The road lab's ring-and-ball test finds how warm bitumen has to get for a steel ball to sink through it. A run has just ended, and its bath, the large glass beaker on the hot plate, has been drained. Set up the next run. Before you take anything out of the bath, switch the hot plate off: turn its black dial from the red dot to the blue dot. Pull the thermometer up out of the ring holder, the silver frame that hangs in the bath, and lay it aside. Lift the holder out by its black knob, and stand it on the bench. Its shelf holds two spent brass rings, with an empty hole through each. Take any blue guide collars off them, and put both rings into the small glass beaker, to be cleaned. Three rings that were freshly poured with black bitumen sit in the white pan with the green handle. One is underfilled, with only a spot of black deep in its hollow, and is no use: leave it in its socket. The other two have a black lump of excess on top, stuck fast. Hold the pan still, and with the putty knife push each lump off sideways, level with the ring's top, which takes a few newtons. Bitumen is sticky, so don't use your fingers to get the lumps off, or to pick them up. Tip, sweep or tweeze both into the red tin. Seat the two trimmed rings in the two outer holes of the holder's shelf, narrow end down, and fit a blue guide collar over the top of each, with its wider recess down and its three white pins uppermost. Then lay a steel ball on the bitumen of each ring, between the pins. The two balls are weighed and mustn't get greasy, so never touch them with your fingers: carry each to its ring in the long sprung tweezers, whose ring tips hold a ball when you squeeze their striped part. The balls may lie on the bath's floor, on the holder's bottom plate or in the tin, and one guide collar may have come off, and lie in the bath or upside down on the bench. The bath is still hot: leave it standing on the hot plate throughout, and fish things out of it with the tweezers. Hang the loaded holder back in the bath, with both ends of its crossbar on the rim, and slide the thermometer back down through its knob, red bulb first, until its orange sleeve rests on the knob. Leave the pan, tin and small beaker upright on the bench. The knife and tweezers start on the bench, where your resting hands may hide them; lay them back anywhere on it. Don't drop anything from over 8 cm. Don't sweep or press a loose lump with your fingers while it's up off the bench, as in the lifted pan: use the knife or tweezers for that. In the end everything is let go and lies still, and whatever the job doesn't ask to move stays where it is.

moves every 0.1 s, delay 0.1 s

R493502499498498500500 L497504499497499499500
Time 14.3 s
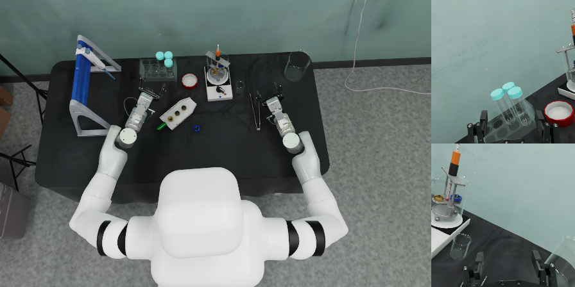C570 R553780409469509595587462532070e592758271 L441771412533501594587538469070e399757275

R486503498497496500500 L495507498494499499500
R471505496494492500492 L488515494488497498492
R460508495492490500492 L482521492483495497492
R446508494490486500486 L477527488478494495486
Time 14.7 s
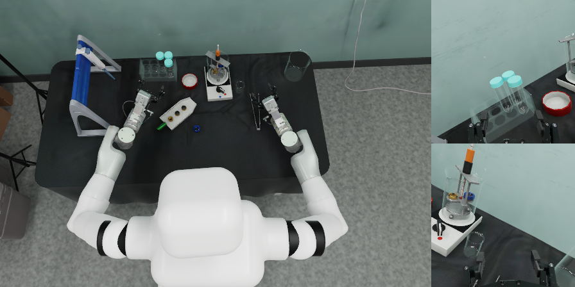C570 R543784408461517590583465543064e591758274 L437778411529517594590529467064e397756273

R438510492488484500490 L474530487475493495490
R436509493487483500485 L473531487474493495486
R435510493487483500490 L474530488474493495490
R436509494488484500485 L475525491478494495488
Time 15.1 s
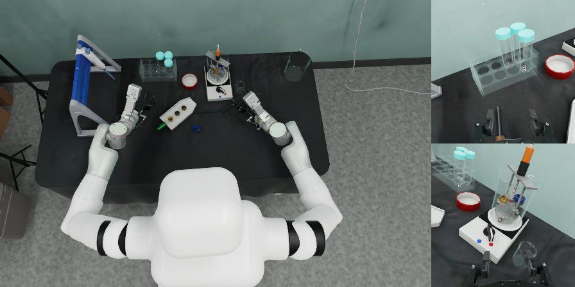C570 R521789405443532576572474564049e587757281 L428791406523547585594512468050e394753273

R435509493488484500490 L477521493481494496492
R435509493487483500485 L483515495487496498493
R435508494487483500490 L490507498492497498500
R444506496489486500488 L495503500496499499500
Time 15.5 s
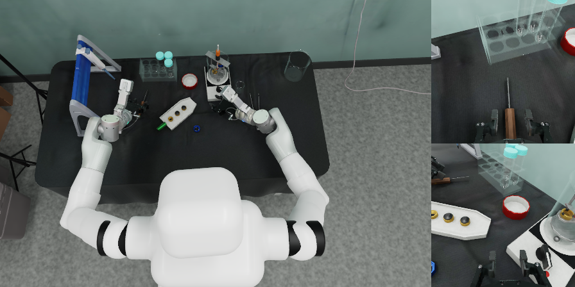C570 R496795401428544553554489583032e578756294 L421799402520565573596501473040e394752277

R450505496491488500492 L498500501
R465504498494491499493
R475502499496494500500
R489500501498497500500
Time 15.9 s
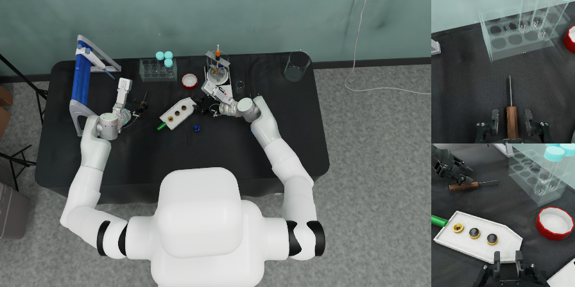C570 R478797400421550535540499592021e566751306 L420800402520567572596499473039e394751278

R495500500
hold
hold
hold
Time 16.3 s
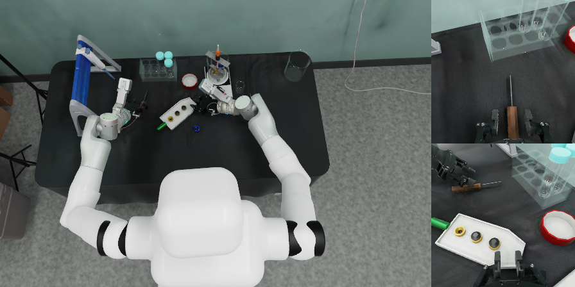C570 R477797400420550534539500592021e564750307 L420800402520567572596500473039e394751278

hold
R499505500 L502506505
R498510500 L505512509500499500500
R498514499 L506515508
R497514499 L505515505
R499511499 L502509503500500500461
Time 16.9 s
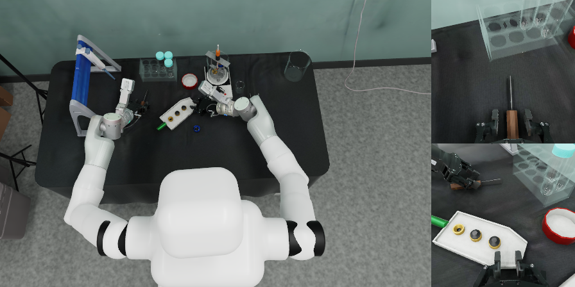C570 R476801400420550534539500592021e562750308 L421805405519567572597500474039e396752280

R500508500 L502502501500500500461
R500505500 L501498502500500500474
R500503500 L501498501500500499485
L501498501500500499485
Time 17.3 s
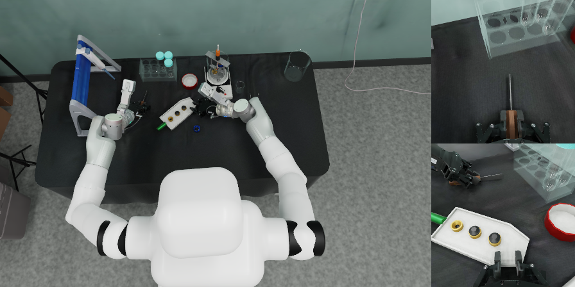C570 R476804400420550534539500592021e561750308 L421806405519567572597500474015e397753280

L501499501500499500485
L501492501
L502484501
L509481497
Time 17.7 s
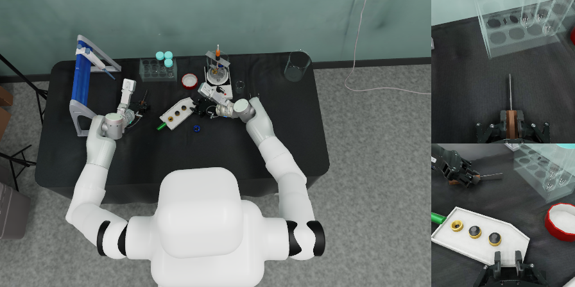C570 R476804400420550534539500592021e560750308 L422804405519568571597500475015e397753280

L515482492
L533482481499499499490
L546481474498498499490
L558479470498498499490
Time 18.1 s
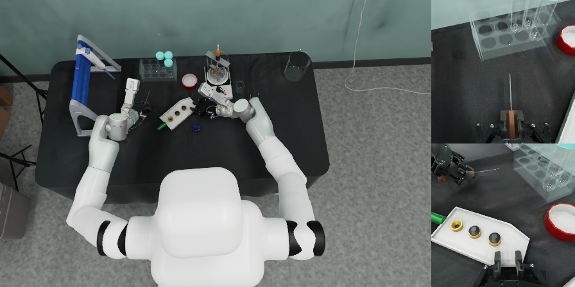C570 R476804400420550534539500592021e560750308 L431797398516569571597501477015e400757276

L559478468498498499490
L558485469499499498490e531521490
L554493471499498498490e530518490
Re504497503 L545508475
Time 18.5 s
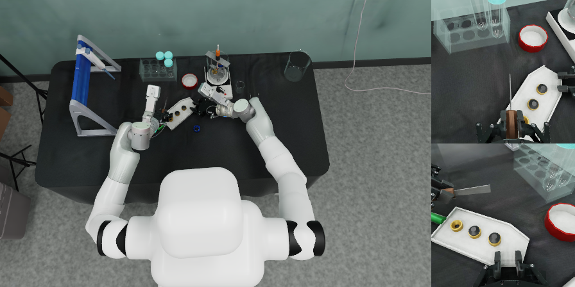C570 R476804400420550534539500592021e561750308 L449792387513571570598501481015e409764272

Re504497503 L541515479498500499490
R502500501 L522519487
R502499501 L512517494e494498498
L502511499e490496501
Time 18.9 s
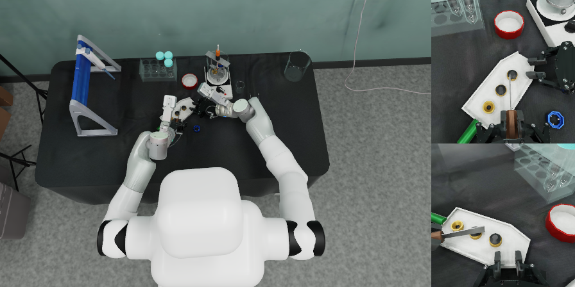C570 R475804400420550534539500592021e561750308 L462798380513572568598500482015e417768268

L499504499
hold
hold
L500498501
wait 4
R500502500
R500502500
hold
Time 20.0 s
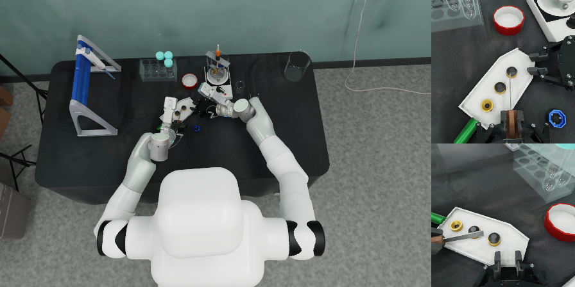C570 R476804400420550534539500592021e561750309 L462799379513572568598500482015e414767269

hold
R499510499
R500513499
R501514499
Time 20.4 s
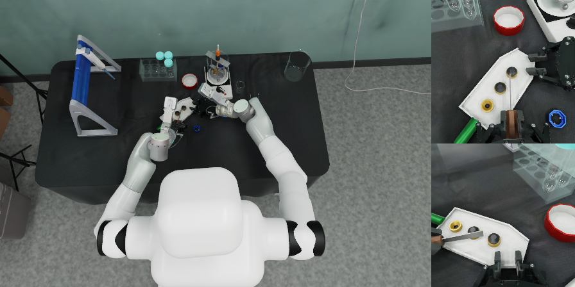C570 R475804401420549534539499592021e560750309 L462799379513572568598500482015e414767269

R503514498
R504515498
R505515497
R506514496498500497500
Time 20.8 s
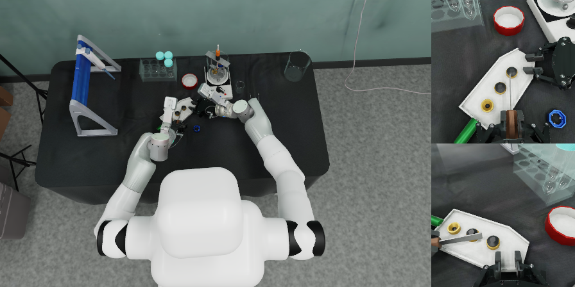C570 R474805401419547535539499592020e559749309 L462799379513572568598500482016e414767269

R506514495498500497500
R506514495498500497500
R506515495498500497500
R506515495498500497500
R506515495498500497500
R506515495498500497500
R506515495498500497500
R506515495498501497500
R506515495498501497500
R506515495497500497500
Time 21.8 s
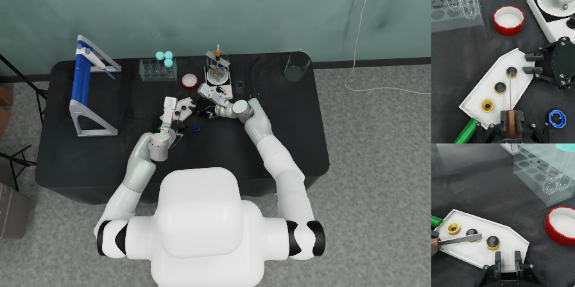C570 R474805402419547535539498592019e558749309 L462799379513572568598500482016e414767269

R506515495497500497500
R506515495498500497500
R506515495498500497500
R506516495498500497500
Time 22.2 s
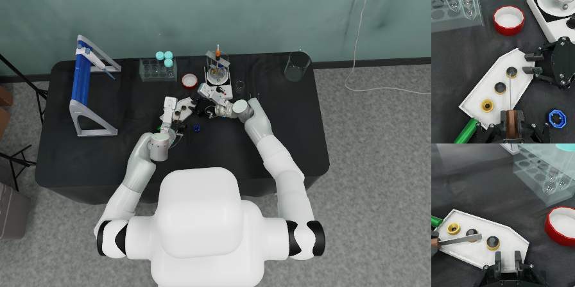C570 R474805402419547535539499592019e558749309 L462799379513572568598500482016e414767269

R506516495498500497500 L500504500
R506515495498501497500 L500507500500499500490
R507514495497501497500 L494507500
R507514495497500497500 L490504500e485493501
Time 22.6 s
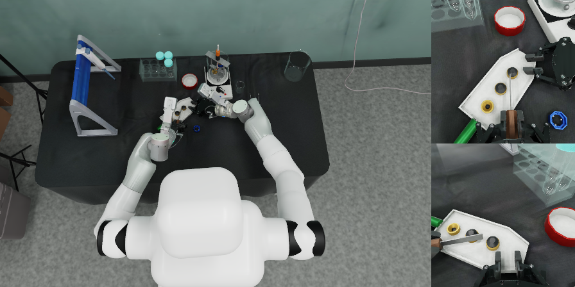C570 R474805402419547535539499592019e558749309 L462800380512572568598500482016e414767269

R507515495498500497500 L484502501e479490501
R507516495498500497500 L480502503
R507516495498500497500 L482502502
R507516495498500497500 L482503502
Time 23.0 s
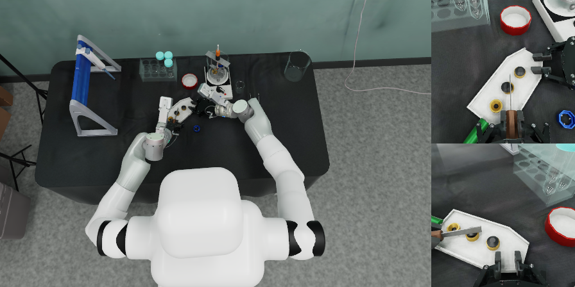C570 R474805402419547535539499592020e558749310 L457800380513572568598499482016e408764269

R507516495497501497500 L491502500
R507516495497501497500 L496502500e493496500
R507516495498501497500 L499502499e494497500
R507515495498500497500 L499502500
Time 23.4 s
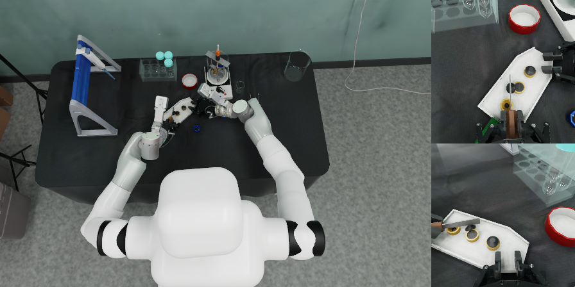C570 R474805402419547535539499592020e558749310 L453801381512572568599500483016e406763269

R507515495497500497500
R507515495497500497500
R507516495498501497500
R507516495498501497500
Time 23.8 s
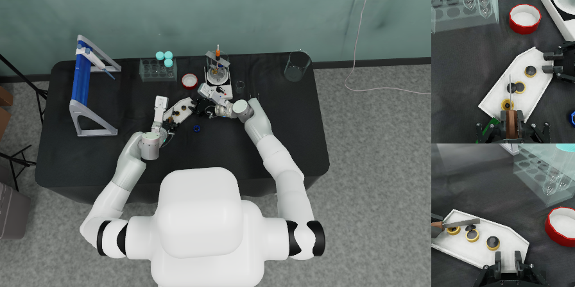C570 R474805402419547535539499592020e558749310 L453801381512572568599500483016e405762269

R507516495498500497500
R507516495497500497500
R507516495497500497500
R507516495497501496500
